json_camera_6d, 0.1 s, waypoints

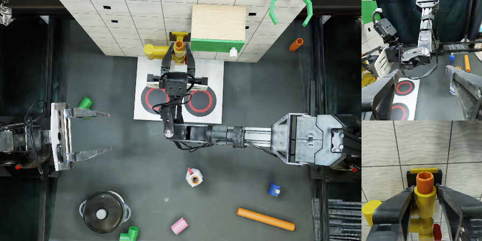R -3 -186 761, 6 -99 9, 100 6 -1, 28. L -171 27 684, 100 -8 -1, 8 99 -6, 68. Camera 949, -1 -9 -100
{"right": {"position": [-0.003, -0.186, 0.761], "rotation": [-0.005, -0.094, -0.996, 0.998, 0.063, -0.010], "gripper": 0.028}, "left": {"position": [-0.171, 0.027, 0.684], "rotation": [-0.014, -0.064, -0.998, 0.079, 0.995, -0.064], "gripper": 0.068}}

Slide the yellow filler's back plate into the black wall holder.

{"right": {"position": [-0.003, -0.184, 0.762], "rotation": [0.004, -0.107, -0.994, 0.998, 0.063, -0.002], "gripper": 0.040}, "left": {"position": [-0.171, 0.027, 0.684], "rotation": [-0.015, -0.062, -0.998, 0.078, 0.995, -0.063], "gripper": 0.068}}
